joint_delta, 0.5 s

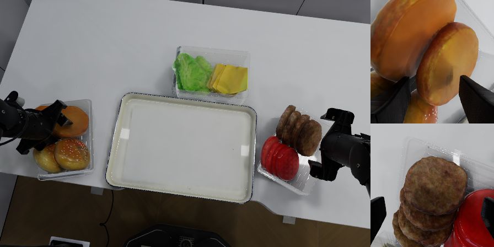R joints 7 88 -61 0 45 101, 353 -265 106, 39 1 -92, -92 10 -39, 100. L joints 21 89 -56 -17 53 -27, 300 361 65, 23 -10 -97, 81 -53 24, 51. Camera 142 17 755, 30 5 -95, 15 -99 0

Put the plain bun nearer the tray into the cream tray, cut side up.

L473538474501479491499
